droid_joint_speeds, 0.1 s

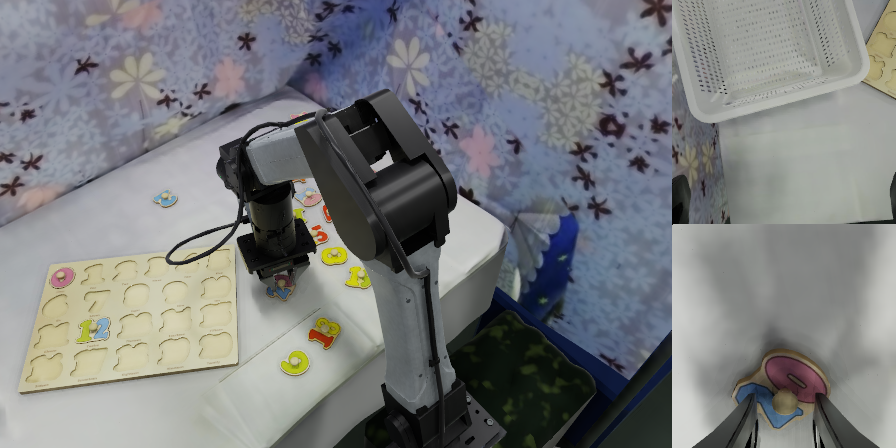R joints -1 109 70 -52 0 14, 328 -233 22, -2 0 -100, -24 -97 0, 29. L joints 13 76 98 -85 6 11, 267 275 314, 48 1 -88, 1 -100 0, 98. Camera -130 6 707, 54 -41 -74, -61 -80 0

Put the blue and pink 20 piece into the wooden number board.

[0.05, -0.01, 0.00, 0.00, 0.10, 0.00, 0.71, 0.00, 0.00, 0.00, 0.00, 0.00, 0.00, 0.00]
